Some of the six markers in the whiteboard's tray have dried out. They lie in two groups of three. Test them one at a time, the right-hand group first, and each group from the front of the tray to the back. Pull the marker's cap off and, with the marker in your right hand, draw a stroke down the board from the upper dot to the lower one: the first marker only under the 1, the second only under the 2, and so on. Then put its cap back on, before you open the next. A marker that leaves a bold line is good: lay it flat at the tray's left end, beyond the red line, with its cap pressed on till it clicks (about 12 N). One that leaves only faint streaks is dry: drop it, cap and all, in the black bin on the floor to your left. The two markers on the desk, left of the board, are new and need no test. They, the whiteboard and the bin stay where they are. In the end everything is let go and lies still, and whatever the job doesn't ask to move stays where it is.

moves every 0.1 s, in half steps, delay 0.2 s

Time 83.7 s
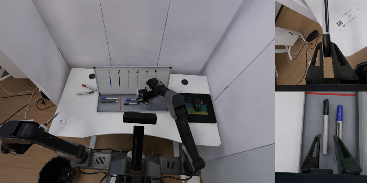C559 R505750379429571498497500600025 L357736324505560580567557453015

L430552375486458492490
L441556373487458494490
L450560372487458494490
L462564369487458494490
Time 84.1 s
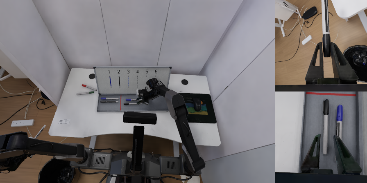C559 R505750379429571498497500600025 L342745301486568572579551467015

L468568369487458494490
L481570370487458494490
L491572373490460495490
L501564394491468495490
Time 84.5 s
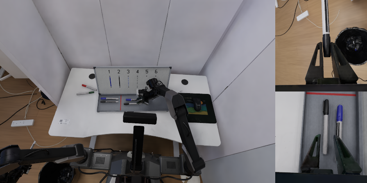C559 R505750379429571498497500600025 L334756277469576558587547485015

L507556414493474494490
L508540443496482495490
L507526463497488499490
L504514483499492498490
